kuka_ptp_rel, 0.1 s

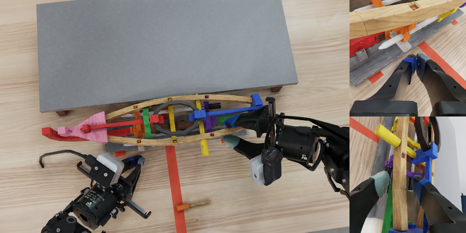R joints 18 37 -43 57 -39 2 58, 286 -104 93, 37 83 -43, 66 9 75, 32. L joints -8 -30 54 59 -32 -15 -26, 262 63 46, 63 -67 -40, -66 -73 18, 0. Camera 130 14 824, 26 -3 -97, -12 -99 0

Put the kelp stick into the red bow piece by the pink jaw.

R: PTP_REL {A1 -2.62, A2 3.32, A3 0.75, A4 4.86, A5 1.58, A6 0.49, A7 -0.99}
R: GRIP(32.8)
L: PTP_REL {A1 2.04, A2 -3.22, A3 -0.62, A4 6.13, A5 -1.06, A6 1.50, A7 2.14}
